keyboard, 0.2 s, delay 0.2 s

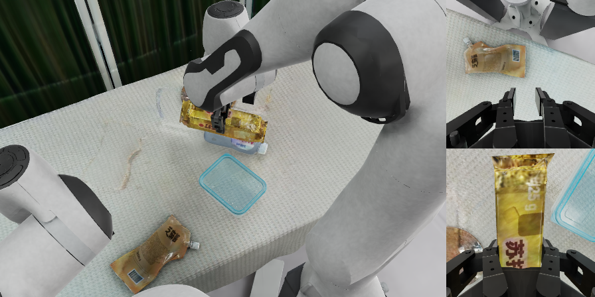R 0 863 660, -1 100 -3, -26 -3 -97, 44. L -250 787 303, 6 100 7, -68 9 -72, 27. Camera 981, 0 83 55, 100 0 0

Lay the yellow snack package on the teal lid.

R> d7 f2 s37 x40
